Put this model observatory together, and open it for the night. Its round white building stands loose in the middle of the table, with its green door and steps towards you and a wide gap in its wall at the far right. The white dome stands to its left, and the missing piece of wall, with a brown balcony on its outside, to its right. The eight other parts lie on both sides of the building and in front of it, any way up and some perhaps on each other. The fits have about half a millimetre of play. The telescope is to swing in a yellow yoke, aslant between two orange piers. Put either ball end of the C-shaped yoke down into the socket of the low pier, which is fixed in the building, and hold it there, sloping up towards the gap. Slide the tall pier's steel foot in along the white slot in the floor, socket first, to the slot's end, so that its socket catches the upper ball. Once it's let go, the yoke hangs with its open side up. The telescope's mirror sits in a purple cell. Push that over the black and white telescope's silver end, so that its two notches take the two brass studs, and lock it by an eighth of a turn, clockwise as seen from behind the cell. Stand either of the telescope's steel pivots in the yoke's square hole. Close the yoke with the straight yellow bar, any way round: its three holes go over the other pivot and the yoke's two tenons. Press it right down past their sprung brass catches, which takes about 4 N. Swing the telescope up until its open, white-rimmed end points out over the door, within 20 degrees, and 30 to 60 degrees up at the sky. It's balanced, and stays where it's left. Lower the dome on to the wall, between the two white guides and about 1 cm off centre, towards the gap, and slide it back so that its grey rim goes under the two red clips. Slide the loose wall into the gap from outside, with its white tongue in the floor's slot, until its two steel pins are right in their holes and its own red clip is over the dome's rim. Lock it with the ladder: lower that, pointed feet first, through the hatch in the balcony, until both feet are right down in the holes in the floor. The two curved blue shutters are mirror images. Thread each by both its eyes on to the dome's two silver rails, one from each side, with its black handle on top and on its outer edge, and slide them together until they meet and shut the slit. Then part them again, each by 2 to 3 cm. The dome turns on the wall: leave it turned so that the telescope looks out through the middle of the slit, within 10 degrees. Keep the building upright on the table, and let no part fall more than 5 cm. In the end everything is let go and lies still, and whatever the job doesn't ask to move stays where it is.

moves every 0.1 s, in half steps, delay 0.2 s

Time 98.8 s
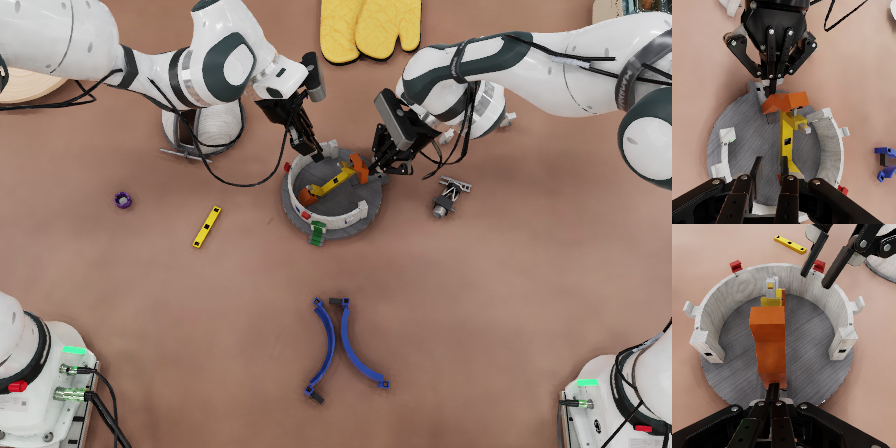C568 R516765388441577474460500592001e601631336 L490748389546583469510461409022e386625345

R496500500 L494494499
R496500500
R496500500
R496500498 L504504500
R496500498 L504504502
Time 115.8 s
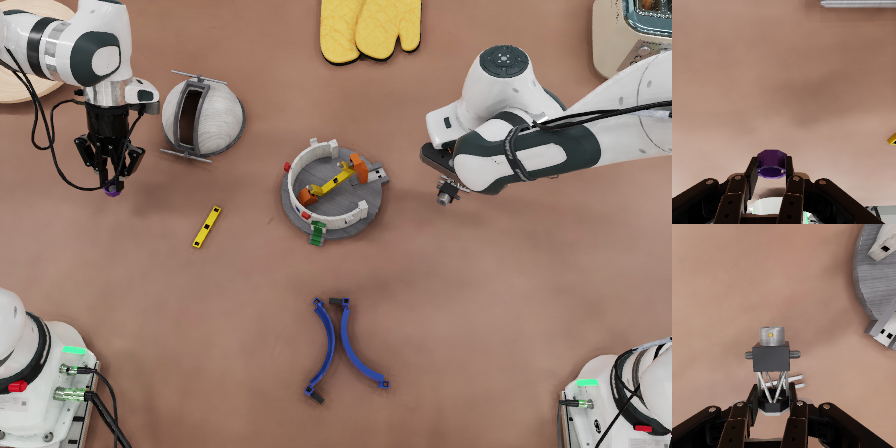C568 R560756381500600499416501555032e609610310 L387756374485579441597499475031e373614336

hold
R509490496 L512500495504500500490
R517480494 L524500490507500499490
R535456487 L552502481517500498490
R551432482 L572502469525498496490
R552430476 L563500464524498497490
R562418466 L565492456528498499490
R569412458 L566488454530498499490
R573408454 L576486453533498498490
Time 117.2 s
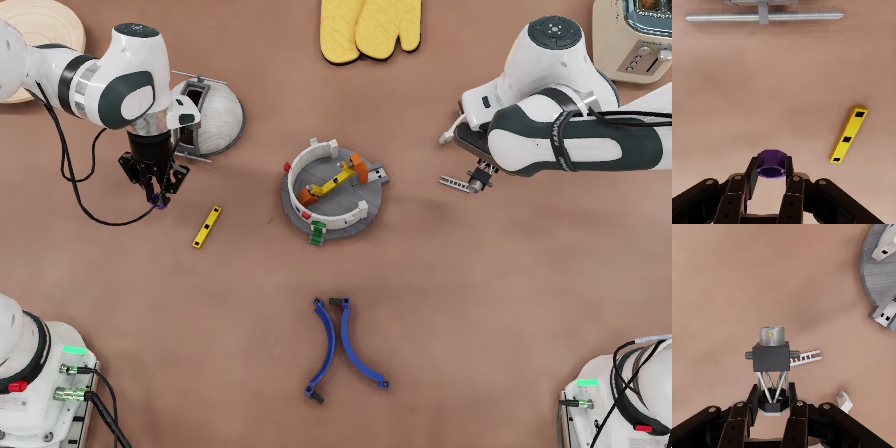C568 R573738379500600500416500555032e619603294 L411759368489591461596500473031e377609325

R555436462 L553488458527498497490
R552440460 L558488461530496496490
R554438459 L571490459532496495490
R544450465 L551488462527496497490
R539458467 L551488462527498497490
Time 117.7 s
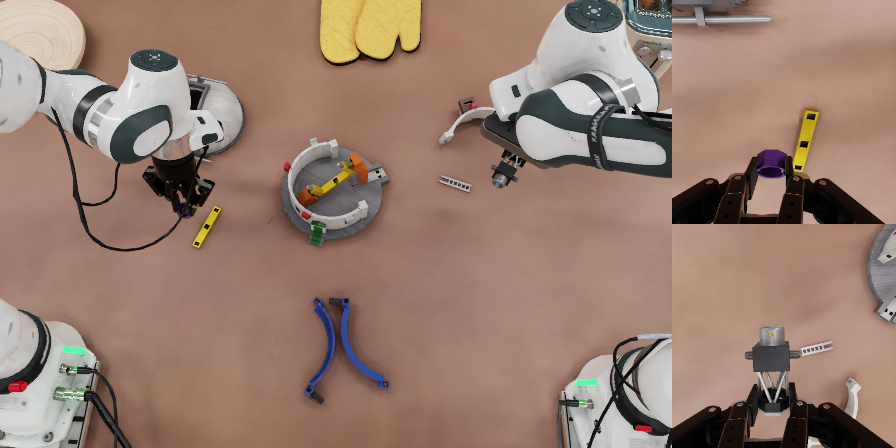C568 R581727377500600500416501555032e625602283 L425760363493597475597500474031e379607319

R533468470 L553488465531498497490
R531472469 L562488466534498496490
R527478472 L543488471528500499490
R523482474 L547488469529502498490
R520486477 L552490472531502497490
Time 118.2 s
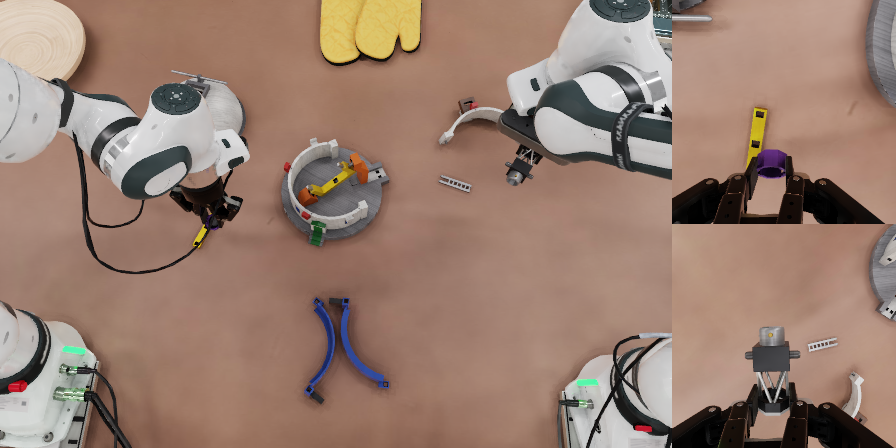C568 R585722375500600500416500555032e628602277 L440761357497599489597500477031e382606315

R519488478 L565492470536500497490
R519490478 L550494471527500497490
R517490482 L558498466526500494490
R512492486 L565502470526502494490
R507494492 L579506468530502491490
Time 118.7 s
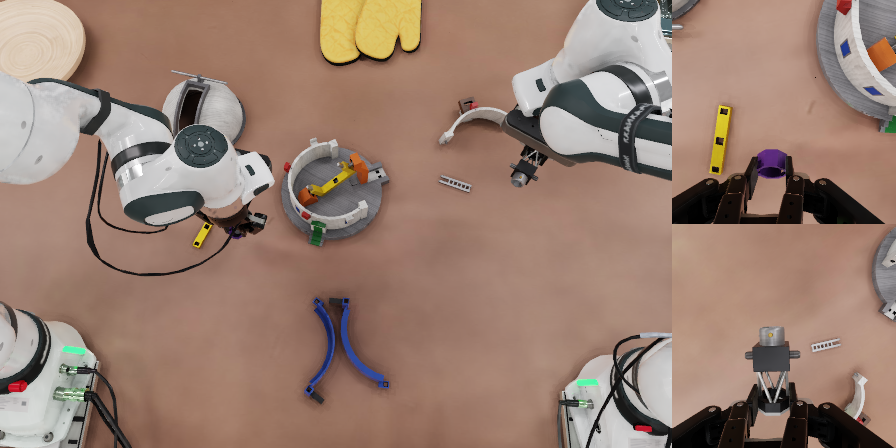C568 R587721373500600499416501555032e629602275 L451759352498600507597503477031e385607312

R504498497 L566506475522502494490
L574508474520500493490
R500504504 L576508478523500492490
R499504506 L585508478529500493490
R499504506 L567506482523500496490
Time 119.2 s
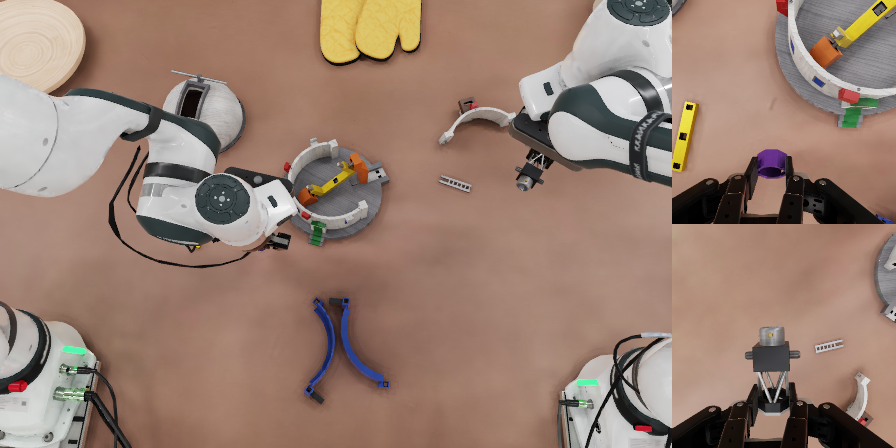C568 R588719371500600500416500555032e631602271 L464760346502598522597503478031e390608313

R499504506 L573506479524502497490
R499504506 L577504481528502495490
R499504506 L586504481532502492490
R499504506 L569504483523502495490
R499504506 L574506482524502493490
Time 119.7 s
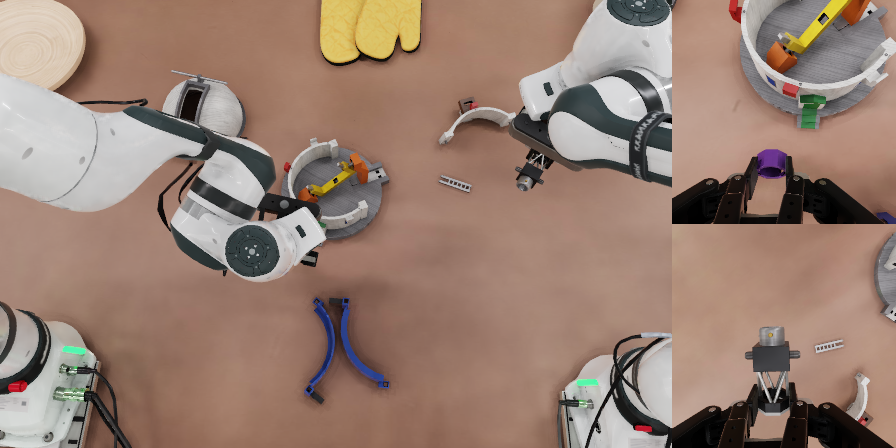C568 R588719371500600500416500555032e631602271 L477760342505593535598503479031e398611313

R499504506 L578506483526502494490
R499502506 L589506480532500492490
R497502505 L573504483526502494490
R497500505 L579506477527502492490
R496498507 L583506477528504490490
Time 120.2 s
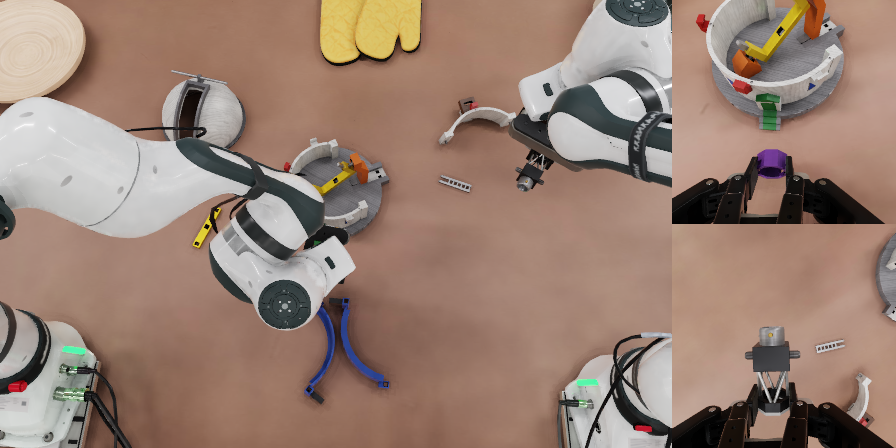C568 R588720371500600499416501555032e630602272 L490761337507587549598504480031e407616312

R497498505 L594504479533502491490
R498498504 L576502482525504491490
L582504479527504492490
L587504479528504490490
L594502479531504490490
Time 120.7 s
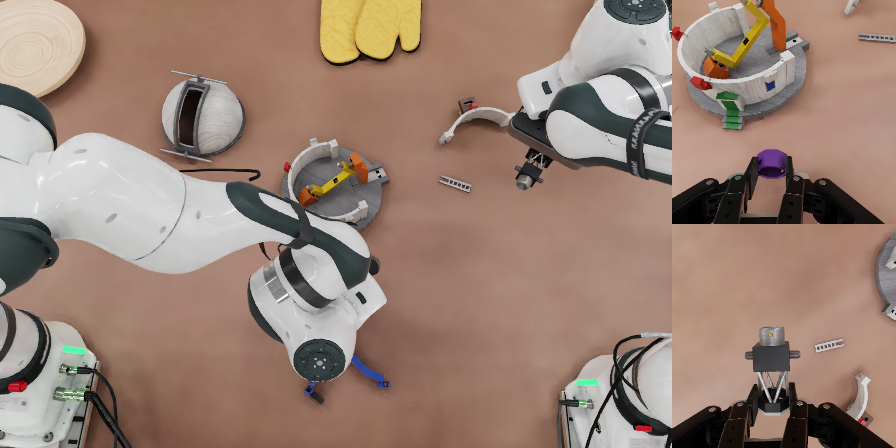C568 R588720372500600499416501555032e630602273 L503761332509579561598504480031e417623308

L579502482526504489490
L574508482525504491490
L564510487524504490490
L562508491523504492490
L557506492521504491490
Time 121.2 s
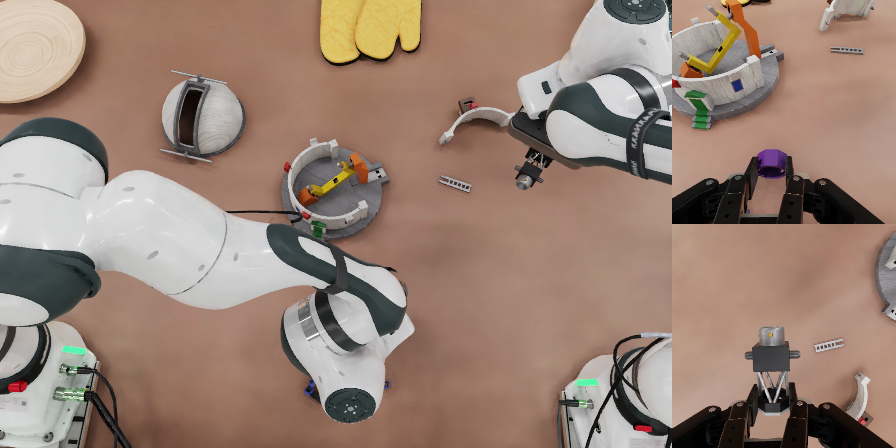C568 R588720372500600499416501555032e630602273 L514763328511571570598504481031e426630305

L550508493518504492490
L540508494516506493490
L534508496513506493490
L529504498511506492490
L525504500511506492490
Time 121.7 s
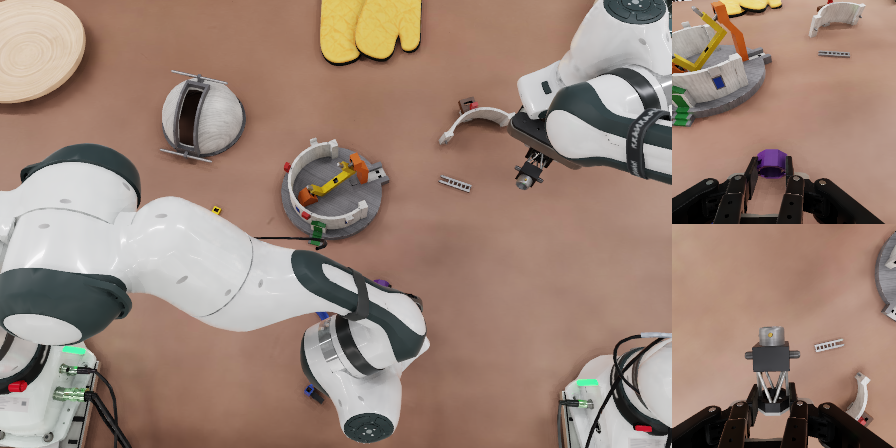C568 R588720372500600499416501555033e630602273 L521766326511565575598504482031e432638302

L521504500511506492490
L518502501510506494490
L517500498510506494490
L517496498510506494490
L517492498510506494490
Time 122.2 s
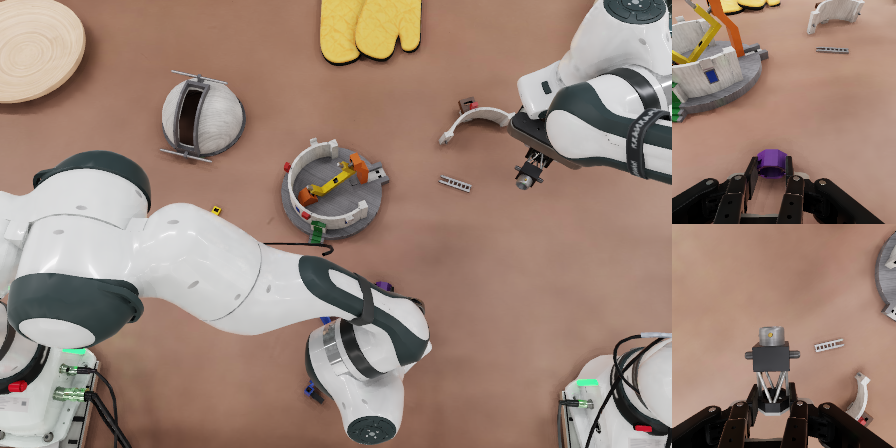C568 R588720372500600499416501555033e630602273 L522769326511565575598504482031e434641301

L517492498508506493490
L517492498508506493490
L515492497508506493490
L514494496507506495490
L509496496505504496490
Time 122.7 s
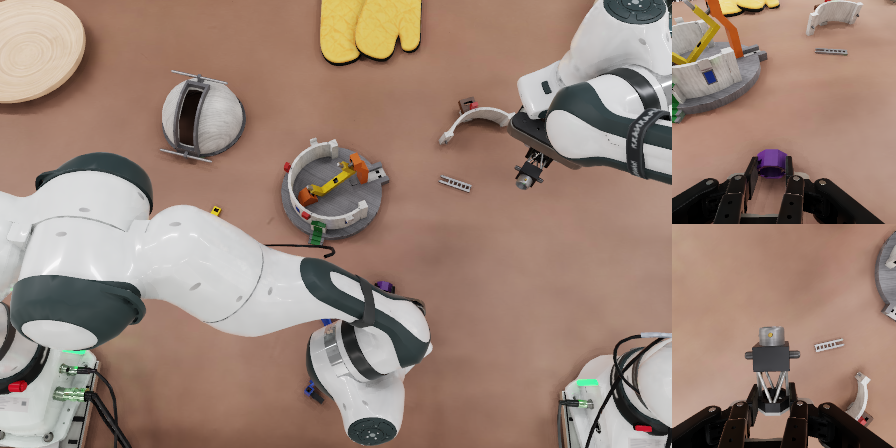C568 R588720372500600499416501555033e630602273 L523769327512563576598503481031e434641301

L504498500
L501498503
L500498504
L498500504
hold
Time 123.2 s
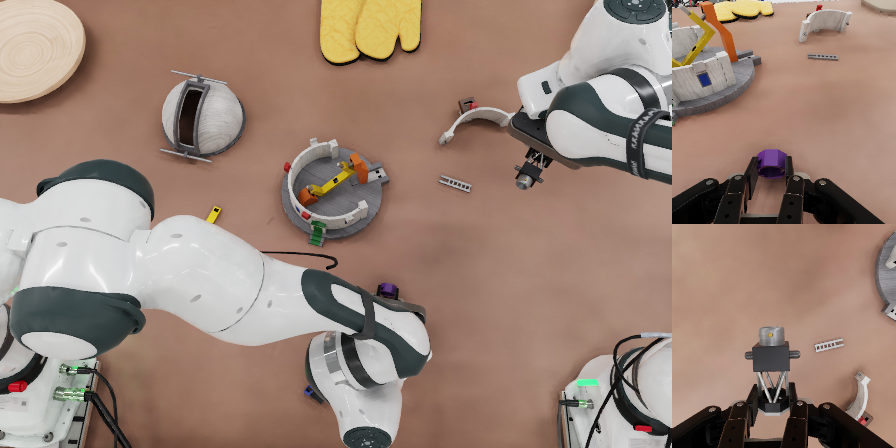C568 R588720372500600499416501555033e630602273 L525768326516561578598501479031e435642299

hold
hold
L497500501499500502517
L497500501499500502517
L497500501499500502517
L497500501499500502509
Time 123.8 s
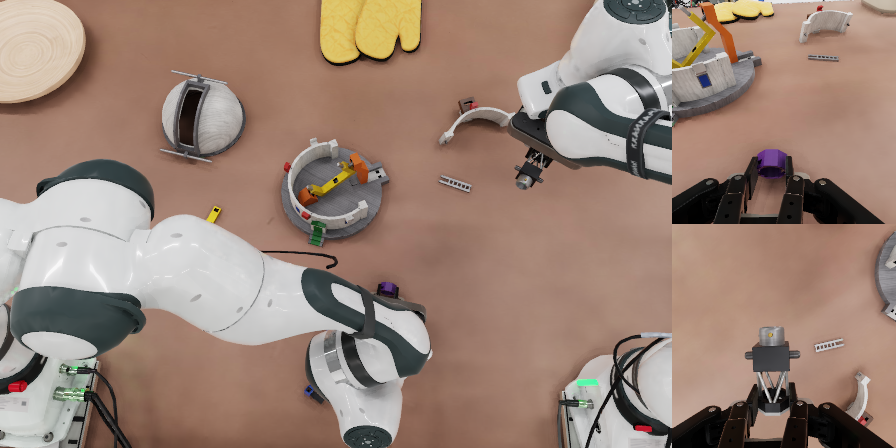C568 R588720372500600499416501555033e630602273 L525768326516561578598501479034e435642299

hold
hold
hold
hold
hold
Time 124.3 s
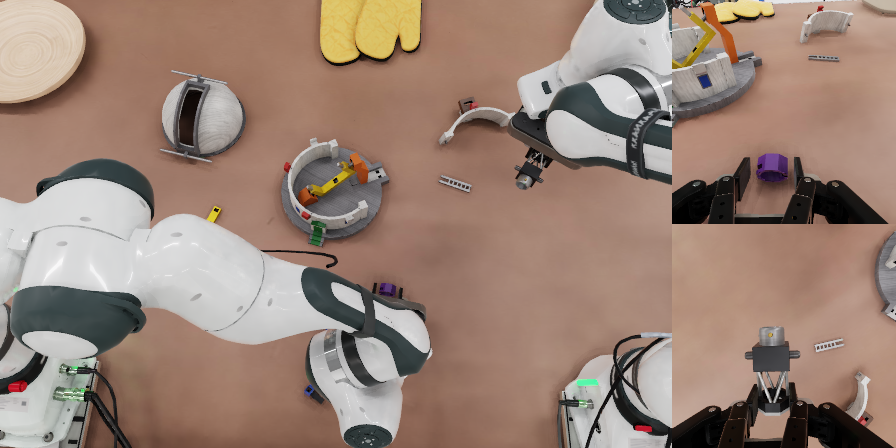C568 R588720372500600499416501555033e630602273 L525768327515561578598501480047e435642299

hold
hold
L498496499
L498494499
L498490499493500501500
L497486501486500501500
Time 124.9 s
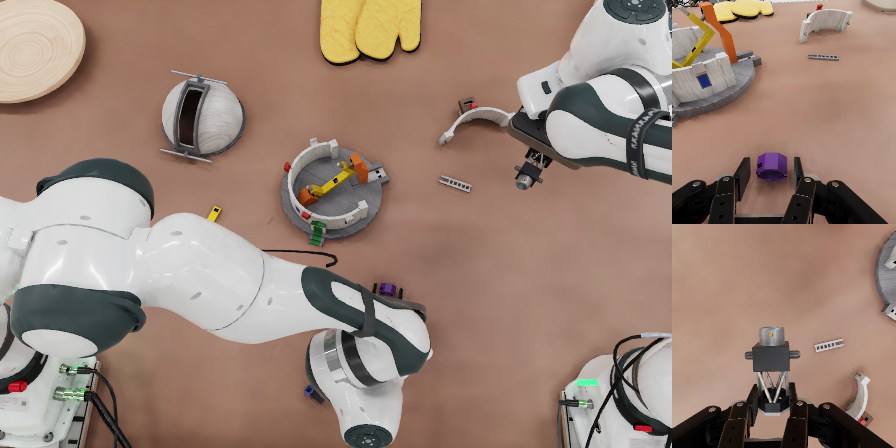C568 R588720372500600499416501555033e630602273 L525768326515561578598502479047e435641300

L499486502472498505500
L496488503461498508500
L491488504451496510500
L489490503447498509500
L486492501447498509500
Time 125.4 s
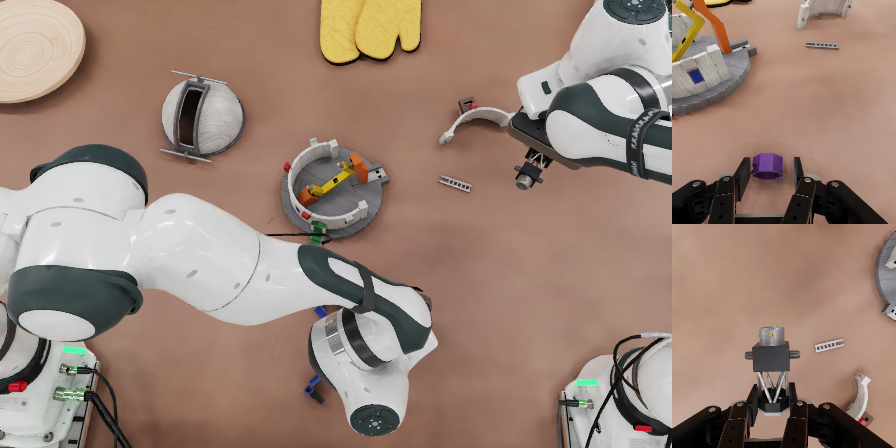C568 R588720372500600499416501555033e630602273 L526768326514571570598502478047e433640304

L483496498447498509500
L482498492447498509500
L484498487449498510500
L487498486449498510500
L490500485447496509500
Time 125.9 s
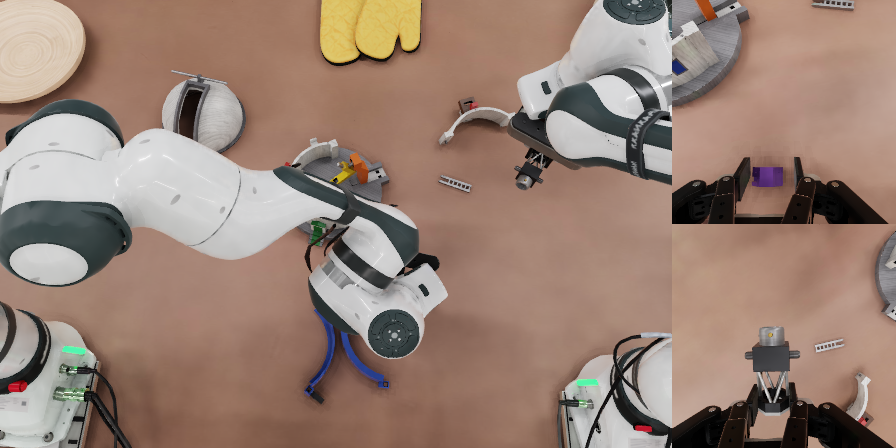C568 R588720372500600499416501555033e630602273 L526768328508590542598502478047e427637317

L496502486447496509500
L502506488445496509500
L509512487445496509500
L509516487444496510500
L510518485443496512500
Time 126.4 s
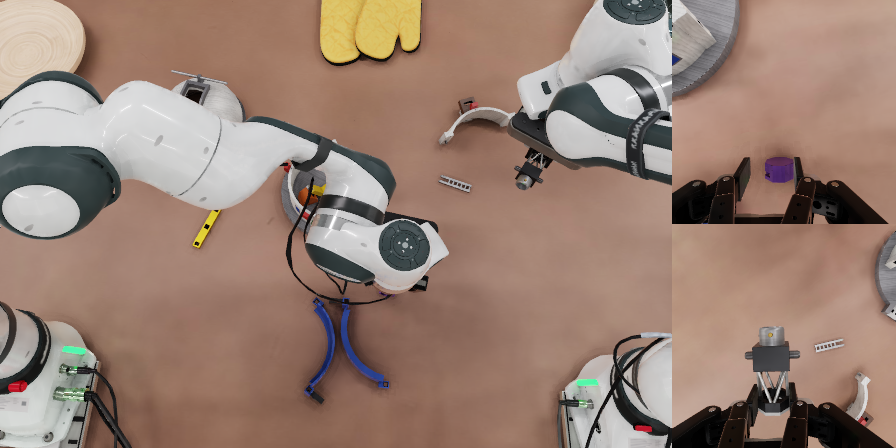C568 R588720372500600499416501555033e630602273 L524766328502599512597501478047e422638329

L511516483443496512500
L514514483441496511500
L515512481441496511500
L515510481441496511500
L516510479441496511500
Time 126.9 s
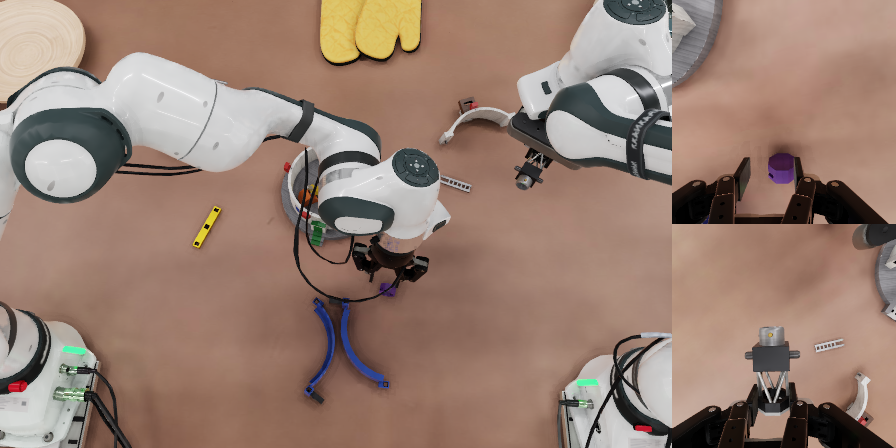C568 R588720372500600499416501555033e630602273 L523766329495598480597501478047e420647340

L516510479443496512500
L519510478444496510500
L519512478454496509500
L519514478465496506500
L518516476477496505500
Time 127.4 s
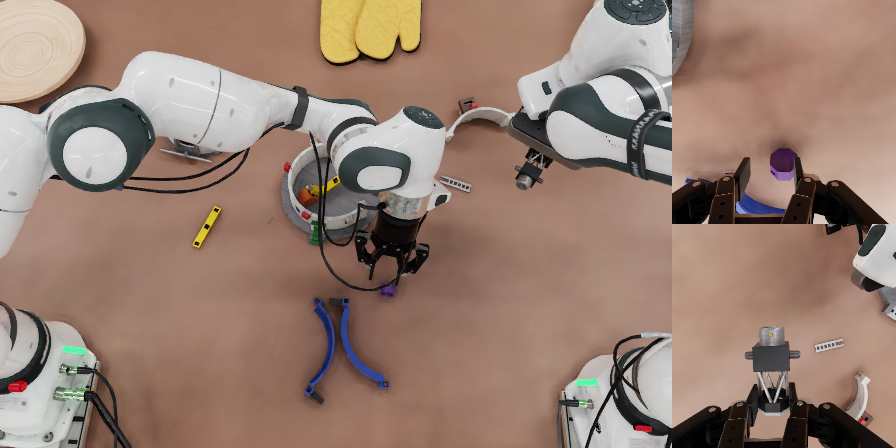C568 R588720372500600499416501555033e630602272 L523766330488587451598501478047e421661347

L514514474485498503500
L513510473489498503500
L510506474492500502500
L509504475494500503500
L506502476494500503500
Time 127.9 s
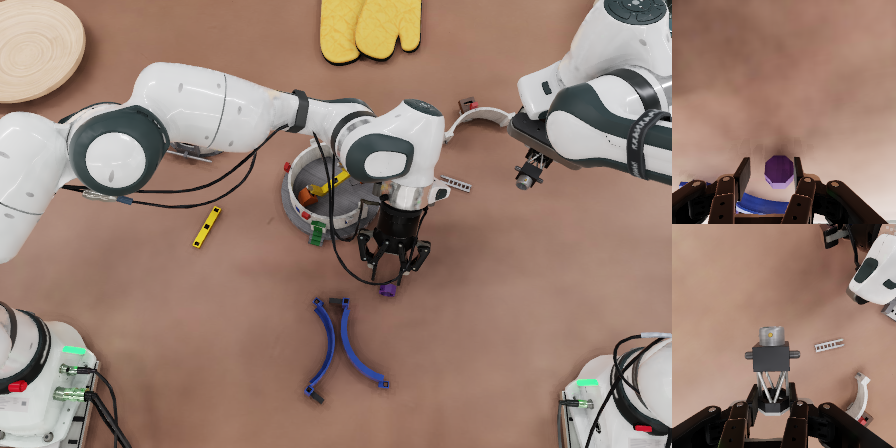C568 R588720372500600499416501555033e630602272 L524769330488581442598499479047e423669348

L506504476494498503500
L506504476494498503500
L506504476494498503500
L506506481
L504508489498500504460
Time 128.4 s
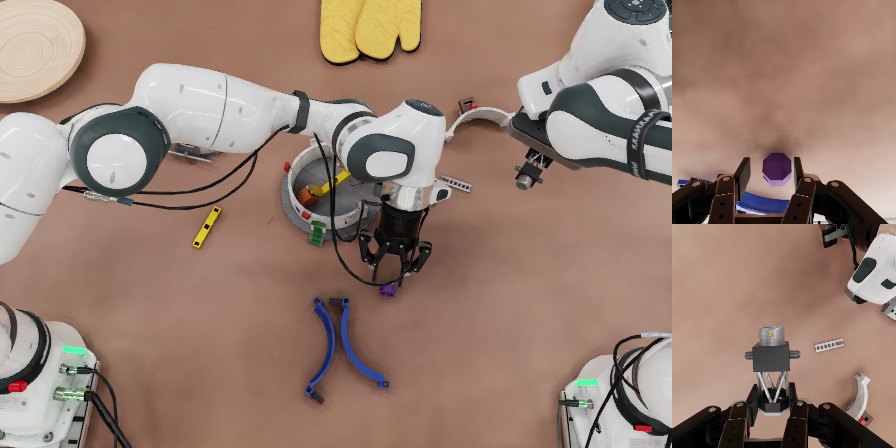C568 R588720372500600499416501555033e630602272 L524768329488580441598499479047e423670347

L502506496501500503460
L501504503502500501460
L500500504502498501470
L497500505502498501470
L496500503500500500470
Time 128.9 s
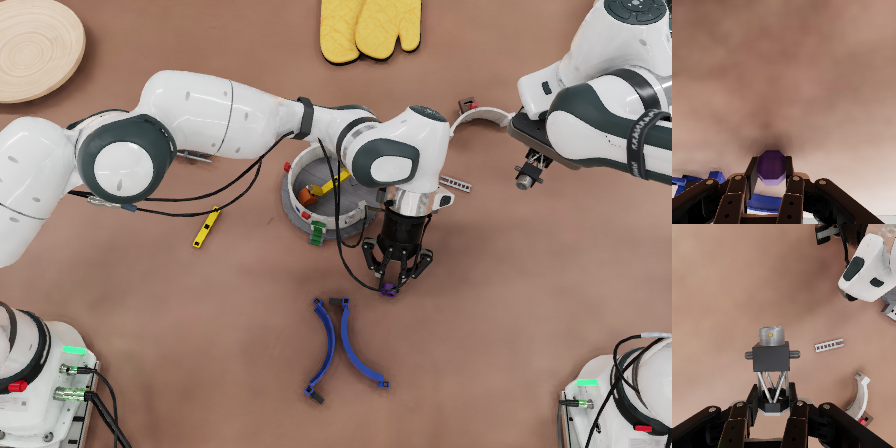C568 R588720372500600499416501555033e630602272 L525769326487579440598500479031e425671346

L496500503
L496500503
L496500503
L496500503
L496500503
L496500503
L496496503
L496490503
L496470503
L496452503
L496428500
L496412498
L494416494
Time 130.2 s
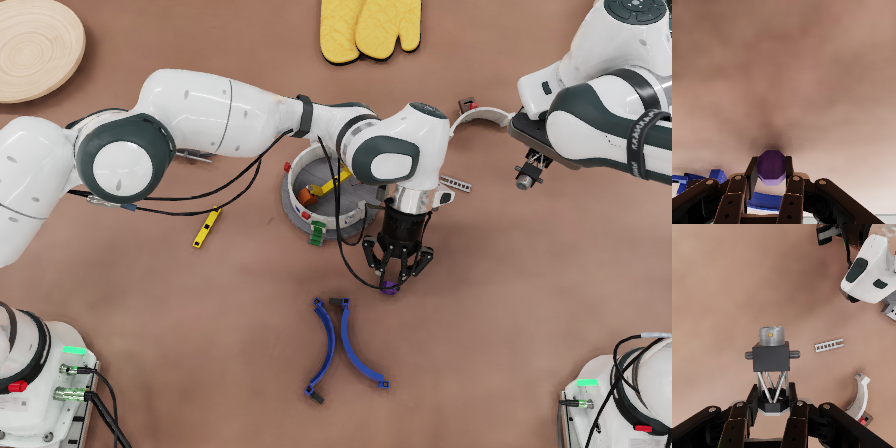C568 R588720372500600499416501555033e630602272 L525768327488579440598500479031e425671346

L492426493
L490450490
L489472487
L488484484
L488490484
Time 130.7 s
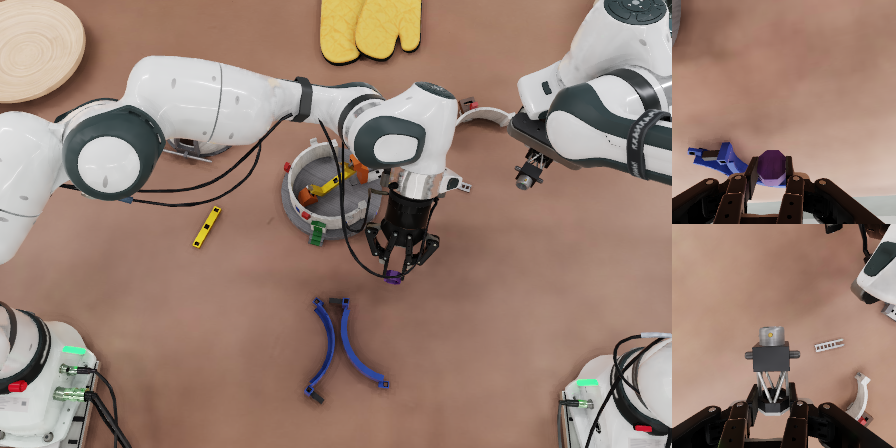C568 R588720372500600499416501555033e630602272 L526756329488580441598499478031e424664345

L490488485
L492488486
L493488487
L495490493
L497494496
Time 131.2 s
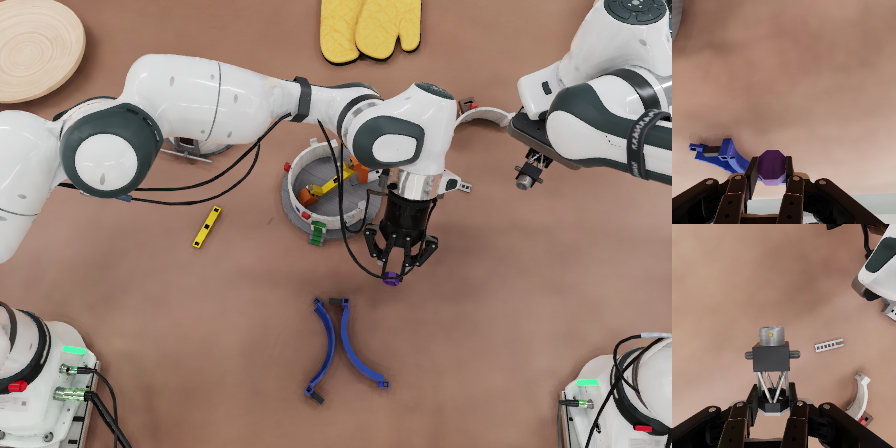C568 R588720372500600499416501555033e630602272 L525755328487579440598500479031e423664346

hold
hold
L504502500
L505504503
L504504502
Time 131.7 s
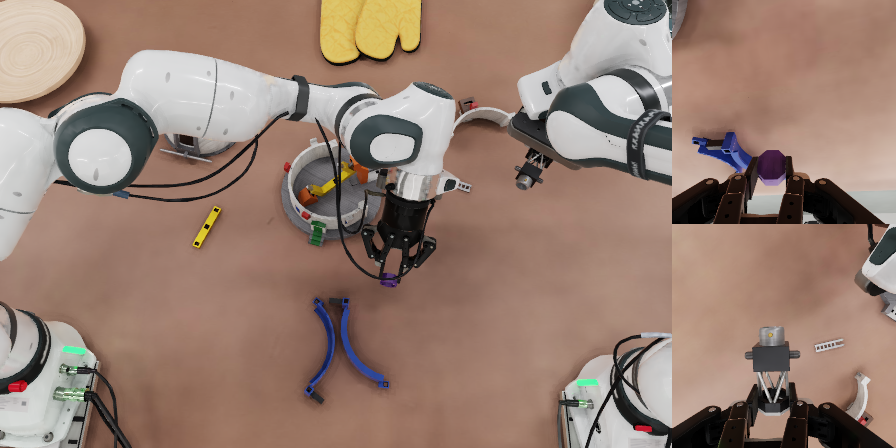C568 R588720372500600499416501555033e630602272 L524754327487579440598500479031e422662346

L504502502
L502502501
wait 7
Le512480479
Le523464458
L500502504e534450434
L502496505509504500490e541444418
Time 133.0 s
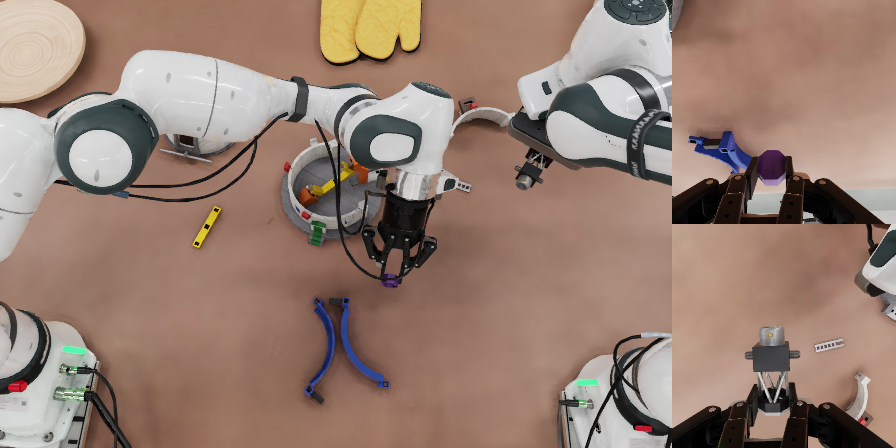C568 R588720372500600499416501555033e630602272 L525754326488578438598500481031e423661345

L506488501510504499490e543448410
L505486498505504498490e544460408
L502494496
L496504500
L498508499
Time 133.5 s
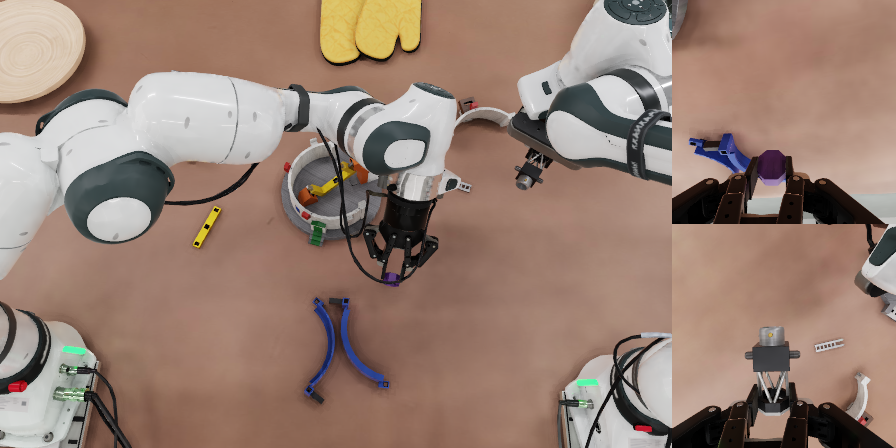C568 R588720372500600499416501555033e630602272 L525753327487580442598501480031e429653332

L499508502492498498490
L501506503494498499490
L503502499
L505498496
L507496495
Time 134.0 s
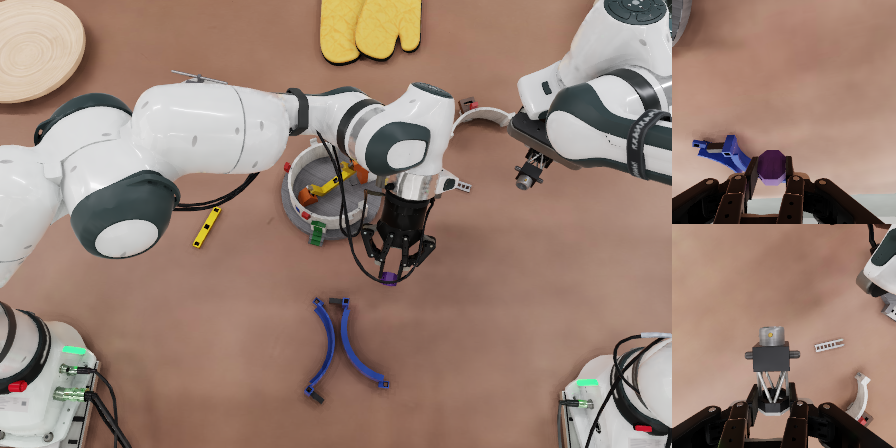C568 R588720372500600499416501555033e630602272 L524755328487579441598500479031e431652329

L506496497
L506498497
L505498498
L504498500
L502500501
hold
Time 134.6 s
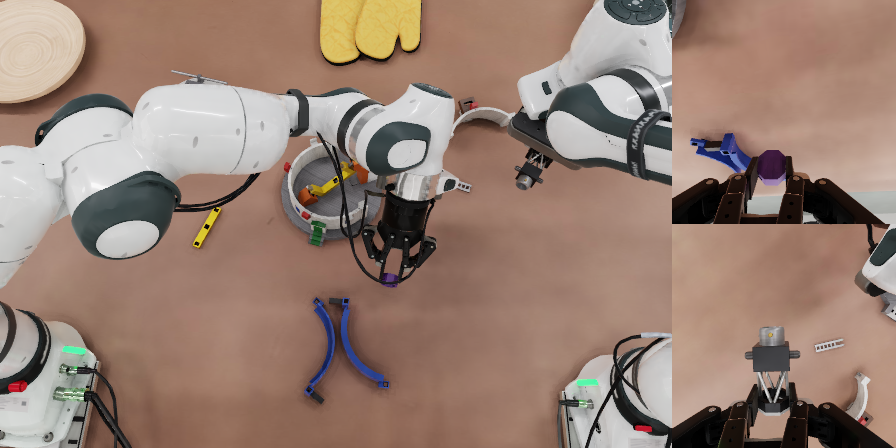C568 R588720372500600499416501555033e630602272 L525754327487579440598500479031e431653328

L499504502
L499504502
L499504502
hold
hold
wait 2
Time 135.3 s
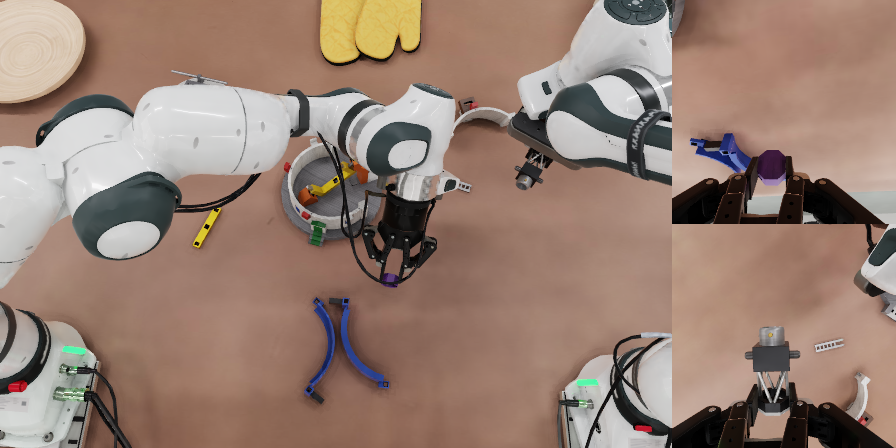C568 R588720372500600499416501555033e630602272 L525754327487579440598500479031e431653328

L497498501501496503490
L496496500501492503490
L487492499499482506490
L481488497497472510490
L469482494496462511490
L458476493494454515490
L447468493491450516490
L439464494490448518490
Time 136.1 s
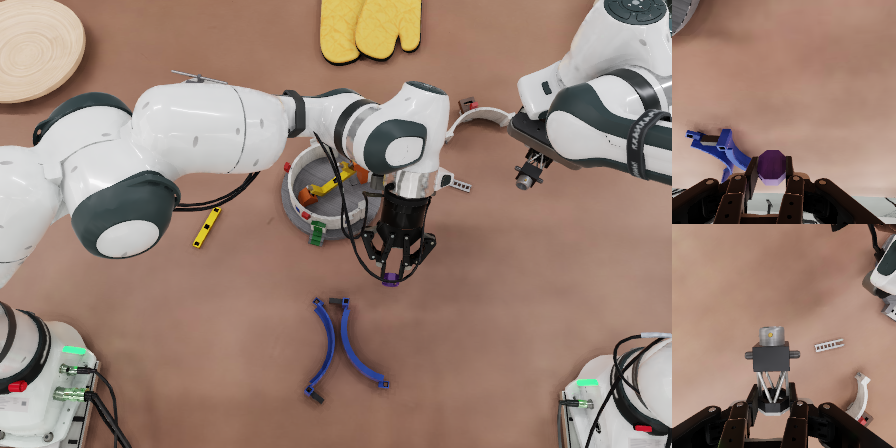C568 R588720372500600499416501555033e630602272 L525754327491578438600505492031e430651329

L436462492492448518490
L435464489492450518490
L436466488489450519490
L437468486488450521490
R489502494502504501490 L437470486488450521490
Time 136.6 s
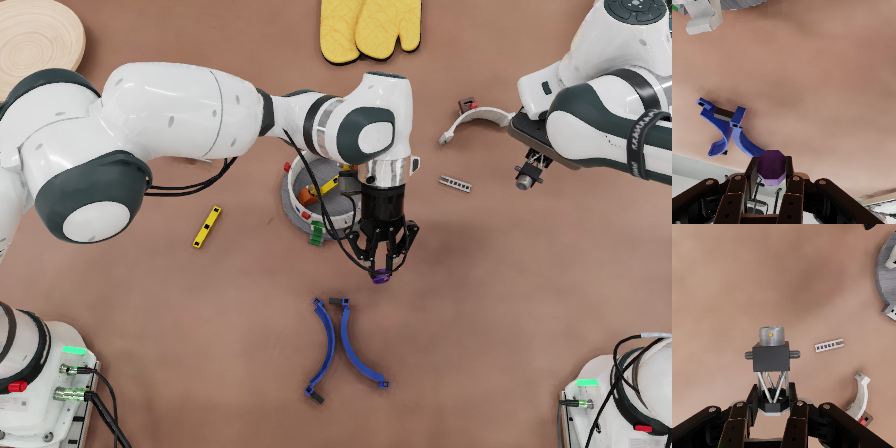C568 R588720372500600499416501555033e630602272 L519750327502573432596517521031e424641329

R479506488504508502490 L438472489487450523490
R454510472505516503490 L439472487486452522490
R434516459508524507490 L439472487486454522490
R440514460508520507490 L448476487491464516490
R437514454509522509490 L451478489492468514490
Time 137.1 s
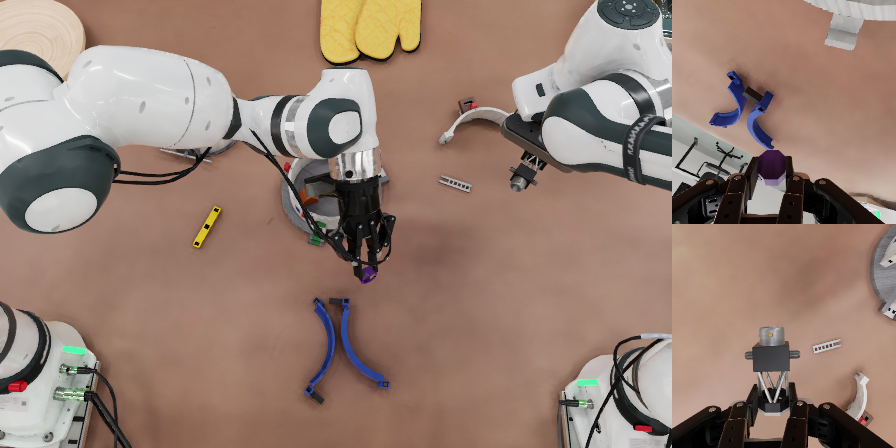C568 R585720371501600501419500559033e630602272 L513746327513567427583533545031e418633329

R434512450508526511490 L454478488492470514490
R426510443509530512490 L454478488490468515490
R422510439509532512490 L454480488490468515490
R420510438511532513490 L453480490489468517490
R422512439511532513490 L451480489489468517490
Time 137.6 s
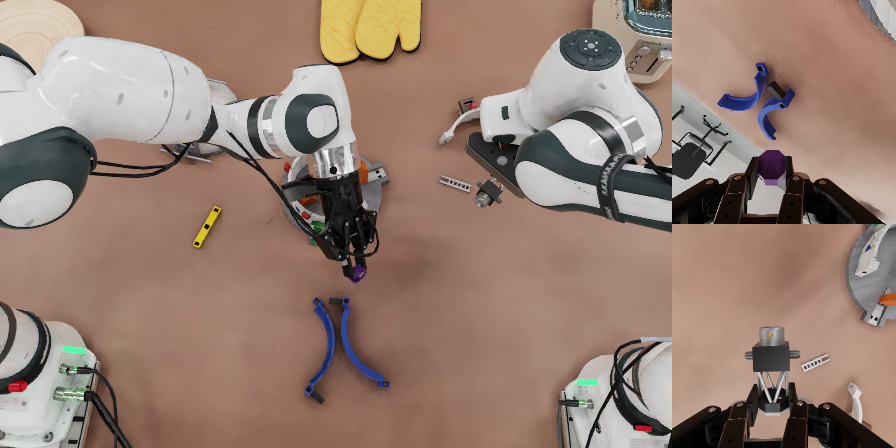C568 R571724363498600505430495571033e629602270 L508743326520563425570544556031e413628328

R424512440510532515490 L451478489489468517490
R424512442508534514490 L451478489487468516490
R426512443508534514490 L451478489486468517490
R425512445508534514490 L449478488486468517490
R423514446507532516490 L449478488485468519490
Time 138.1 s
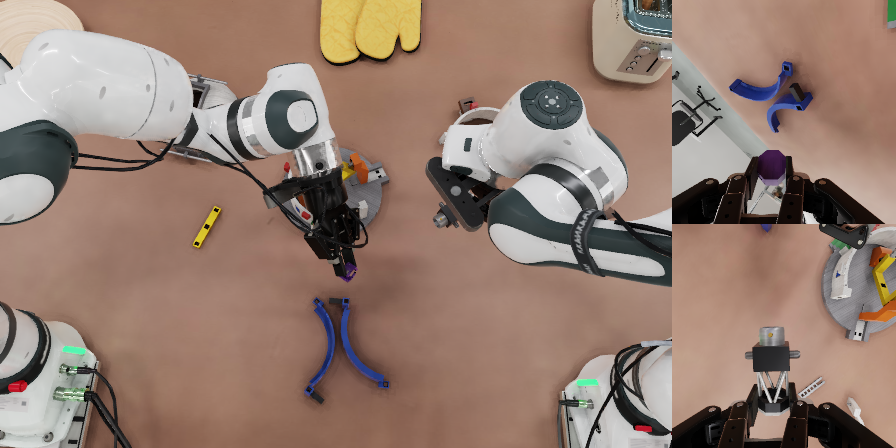C568 R555727352494599512446487583033e627602267 L504741326528558423555556562031e409624327

R423516446506532515490 L450476486485470519490
R420520447505532516490 L449476485483470518490
R417524447503532515490 L449474485483470518490
R416528449503532515490 L447474484481470517490
R415530451501532514490 L448474483481472517490
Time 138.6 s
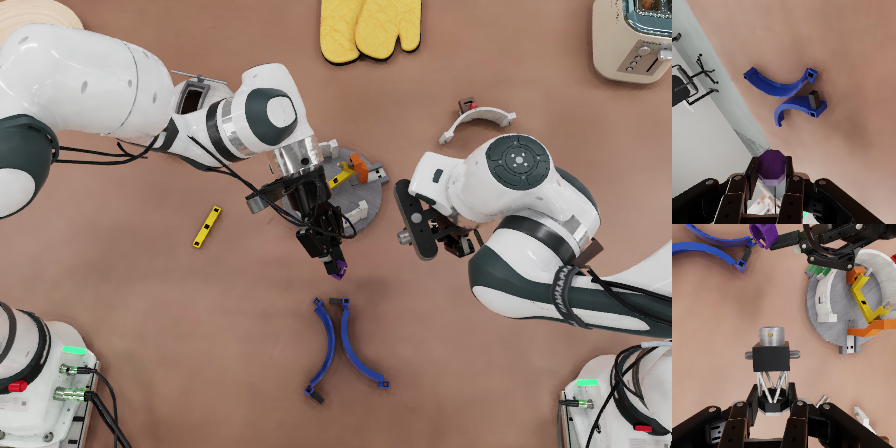C568 R541729342490597520466478591033e624603265 L500738326535554423537568564031e405621326

R414530457501530514490 L448474483479472518490
R410528460501530514490 L448474483479474518490
R407524462500530516490 L445472483476472519490
R409522466500528516490 L445472483476472519490
R420518472497522514490 L448472483479474518490
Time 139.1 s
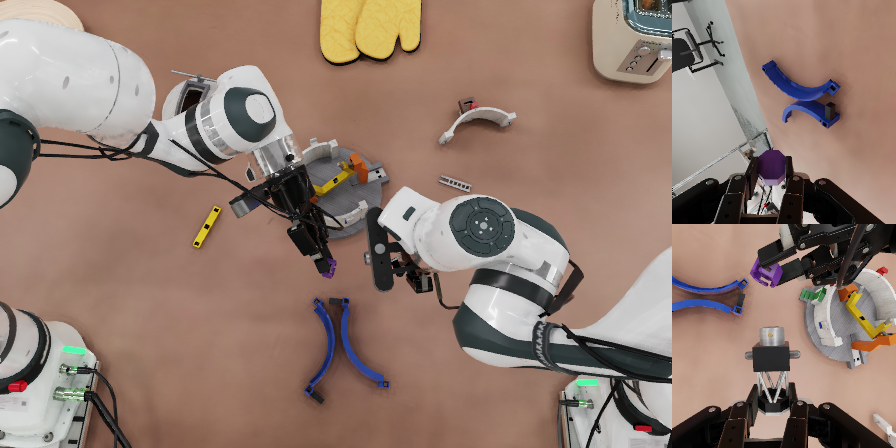C568 R527733331486595527487471595033e618603264 L496736326542548423519578559031e401618325

R432516478496518511490 L446472482475472520490
R441512483496514511490 L444468481471470523490
R453508490495508509490 L452474480479476518490
R466504495494504506490 L449474481479476518490
R473502499494502506490 L452474480477476517490
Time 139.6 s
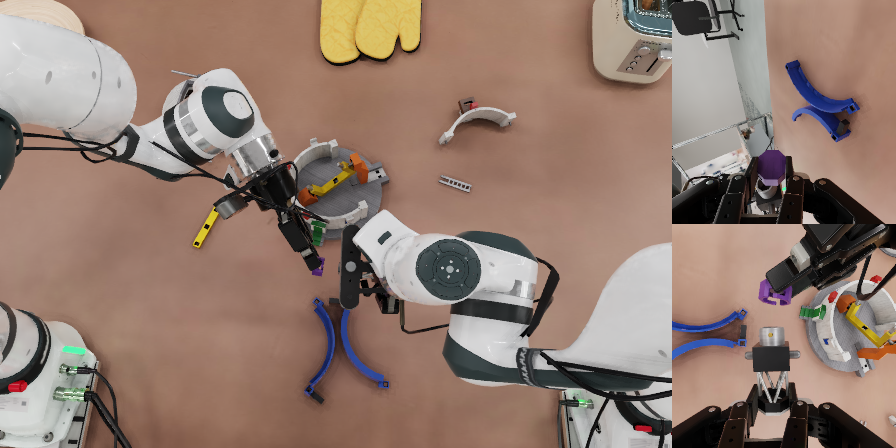C568 R517736325484594532502468595033e612604267 L491733326549541423501588548031e398616325

R478500502495500504490 L455476482478478515490
R479500500495500504490 L462478481481480514490
R479500500495500504490 L468480483481480514490
R482502499 L480484482484484512490
R487502499 L487486482489488508490
